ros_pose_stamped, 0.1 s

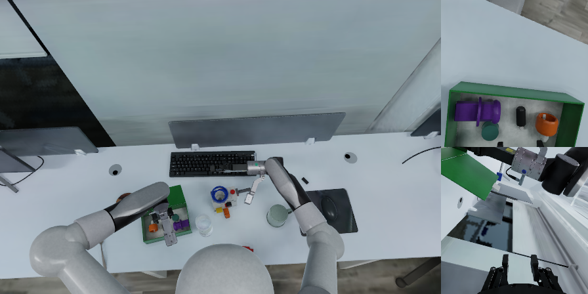R 521 22 266, 2 100 2, -31 -2 95, 32. L 380 257 82, -4 12 -99, -36 92 13, 49. Camera 55 -5 1252, 50 0 -87, -4 -100 -2
right_pose: {position: {x: 0.5210, y: 0.0223, z: 0.2661}, orientation: {x: -0.104, y: 0.691, z: 0.705, w: 0.118}}
right_gripper: {position: 0.0323}
left_pose: {position: {x: 0.3802, y: 0.2567, z: 0.0823}, orientation: {x: 0.185, y: -0.981, z: -0.064, w: 0.010}}
left_gripper: {position: 0.0489}

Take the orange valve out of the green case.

right_pose: {position: {x: 0.5257, y: 0.0387, z: 0.2642}, orientation: {x: -0.130, y: 0.693, z: 0.697, w: 0.131}}
right_gripper: {position: 0.0318}
left_pose: {position: {x: 0.3691, y: 0.2745, z: 0.0830}, orientation: {x: 0.160, y: -0.984, z: -0.083, w: 0.012}}
left_gripper: {position: 0.0499}
